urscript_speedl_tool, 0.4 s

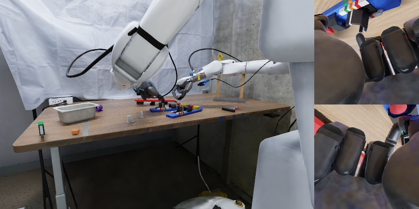R 121 165 971, -18 97 -19, 73 0 -69, 0, tips -60 -160 214, -61 -165 213, -31 -144 124, -10 -148 122, 4 -150 111. L 16 159 899, 56 81 20, -33 0 94, 48, tips -56 133 228, -54 191 229, -23 143 133, -3 147 129, 11 154 117. Camera 228, 0 20 98, 100 0 0

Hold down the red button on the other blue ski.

speedl(in_tool([0.000, 0.000, 0.000, 0.00, 0.00, 0.00]), a=5) # right
rq_move(255) # right
set_thumb([0.000, 0.000, 0.000]) # right
set_index([0.000, 0.000, 0.000]) # right
set_middle([0.000, 0.000, 0.000]) # right
set_ring([0.000, 0.000, 0.000]) # right
set_little([0.000, 0.000, 0.000]) # right
speedl(in_tool([0.012, 0.013, 0.000, 0.01, -0.04, 0.01]), a=5) # left
rq_move(119) # left
set_thumb([0.000, 0.000, 0.000]) # left
set_index([0.000, 0.000, 0.000]) # left
set_middle([0.000, 0.000, 0.000]) # left
set_ring([0.000, 0.000, 0.000]) # left
set_little([0.000, 0.000, 0.000]) # left
